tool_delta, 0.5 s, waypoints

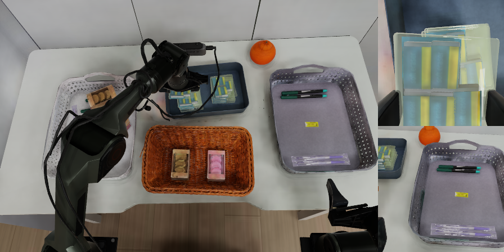R 300 583 123, -4 48 87, 100 -3 6, 100. L -67 749 449, 1 97 23, 100 0 -1, 64. Camera 864, -5 92 40, 100 6 0

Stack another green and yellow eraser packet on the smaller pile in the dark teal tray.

R500500500 L502521530504502486489
